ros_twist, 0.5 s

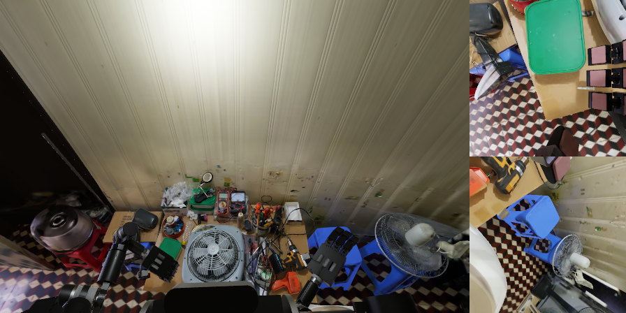R 350 -470 397, 93 2 -37, 1 -100 -2, 117, tips -37 85 167, 68 210 227, 66 238 202, 64 257 170. L 370 400 155, -75 19 -63, -42 60 68, 64, tips -26 -97 157, -18 -162 173, -25 -183 148, -25 -201 120. Camera -48 -41 1521, 69 -2 -73, -4 -100 -1

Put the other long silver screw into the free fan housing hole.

right_twist: {linear: {x: 0.000, y: 0.000, z: 0.000}, angular: {x: 0.00, y: 0.00, z: 0.00}}
right_gripper: {position: 0.117}
right_thumb: {thumb_x: 0.000, thumb_y: 0.000, thumb_z: 0.000}
right_index: {index_x: 0.000, index_y: 0.000, index_z: 0.000}
right_middle: {middle_x: 0.000, middle_y: 0.000, middle_z: 0.000}
right_ring: {ring_x: 0.000, ring_y: 0.000, ring_z: 0.000}
left_twist: {linear: {x: 0.010, y: -0.012, z: 0.024}, angular: {x: -0.21, y: 0.12, z: 0.66}}
left_gripper: {position: 0.063}
left_thumb: {thumb_x: 0.000, thumb_y: 0.000, thumb_z: 0.000}
left_index: {index_x: 0.000, index_y: 0.000, index_z: 0.000}
left_middle: {middle_x: 0.000, middle_y: 0.000, middle_z: 0.000}
left_ring: {ring_x: 0.000, ring_y: 0.000, ring_z: 0.000}
